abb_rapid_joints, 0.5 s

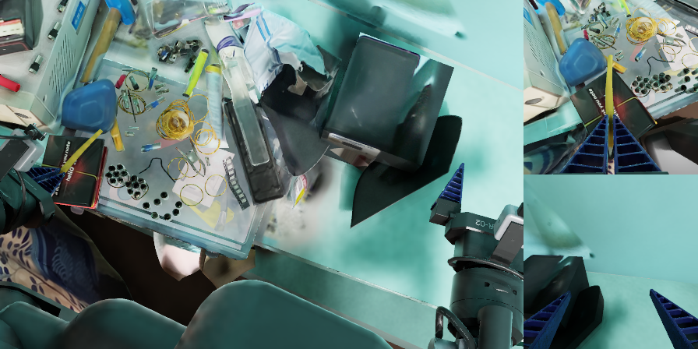R joints 11 -19 5 -136 -11 40 -82, 436 -218 193, 95 15 -26, 15 -99 -1, 103. L joints 66 50 31 -142 -110 -34 -73, 195 373 126, 62 -16 -77, -27 -96 -2, 8. Camera 129 7 1084, 19 9 -98, 41 -91 0
T_ROB_R: MoveAbsJ [11.1,-18.8,4.7,-135.8,-11.0,39.9,-81.9], vmax, fine, tool0;
T_ROB_R: g_MoveTo 103.4;
T_ROB_L: MoveAbsJ [65.6,50.2,31.0,-142.0,-110.1,-33.7,-72.6], vmax, fine, tool0;
T_ROB_L: g_MoveTo 8.2;

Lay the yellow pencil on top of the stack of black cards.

T_ROB_L: MoveAbsJ [67.4,51.0,32.3,-141.0,-106.3,-33.7,-69.8], vmax, fine, tool0;
T_ROB_L: g_MoveTo 0.0;
